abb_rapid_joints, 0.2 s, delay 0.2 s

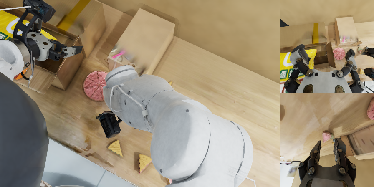R joints 20 -101 -58 -76 -39 -35 24, 441 -17 54, 23 -8 -97, 60 80 7, 42. L joints 88 -59 -82 -126 63 17 -56, 465 253 215, 82 -10 -56, -12 -99 0, 120. Camera 154 -152 965, 33 18 -93, 48 -88 0
T_ROB_R: MoveAbsJ [19.8,-101.5,-57.6,-76.0,-38.8,-35.3,23.9], vmax, fine, tool0;
T_ROB_R: g_MoveTo 41.6;
T_ROB_L: MoveAbsJ [87.7,-59.3,-82.4,-126.2,63.2,16.8,-55.6], vmax, fine, tool0;
T_ROB_L: g_MoveTo 120.2;

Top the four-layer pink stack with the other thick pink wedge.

T_ROB_R: MoveAbsJ [18.9,-100.4,-58.1,-77.3,-41.2,-32.1,23.5], vmax, fine, tool0;
T_ROB_R: g_MoveTo 40.7;
